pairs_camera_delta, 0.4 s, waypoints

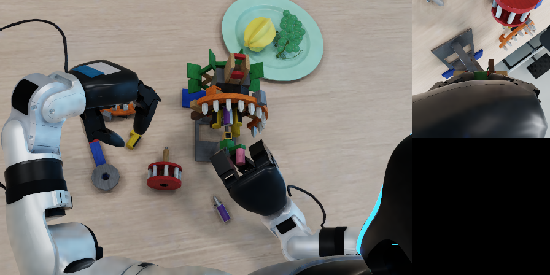R 39 24 704, -46 -53 71, -70 -28 -66, 18, tips -33 73 132, -33 96 125, -59 42 53. L -113 -5 589, 25 79 56, 75 -52 40, 21, tips 24 69 118, 25 98 120, 54 44 49. Camera 728, 19 -41 -89

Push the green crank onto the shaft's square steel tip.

R: position x=+0 y=-1 z=+1 rotation rx=-0.3 ry=+0.1 rz=+0.2 grip=+18 thumb thumb_x=-1 thumb_y=-5 thumb_z=+1 index index_x=-1 index_y=+3 index_z=+1 | L: position x=+0 y=+0 z=+0 grip=+5 thumb thumb_x=+0 thumb_y=+1 thumb_z=+0 index index_x=+0 index_y=-1 index_z=+0
